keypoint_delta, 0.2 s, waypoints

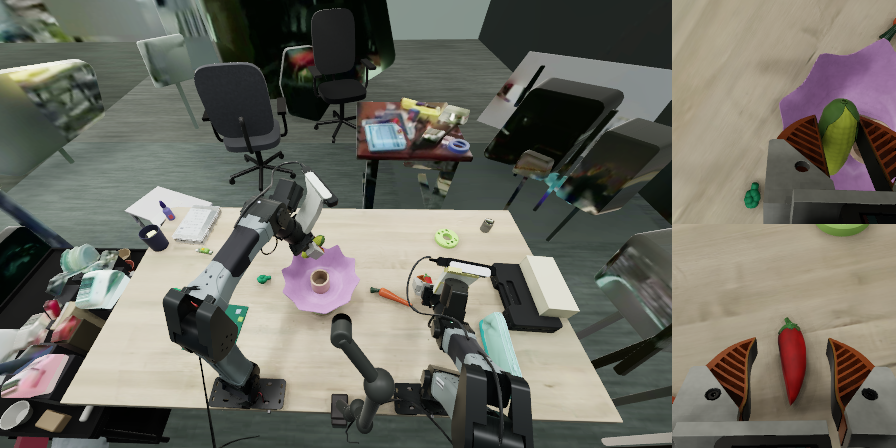R 308 803 439, 12 54 84, 98 8 -19, 64. L -74 645 477, 37 88 29, 50 7 -86, 33. Camera 877, -1 75 66, 100 1 0

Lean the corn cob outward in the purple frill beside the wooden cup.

R500500500504500499496500501 L553497484505493511509494501
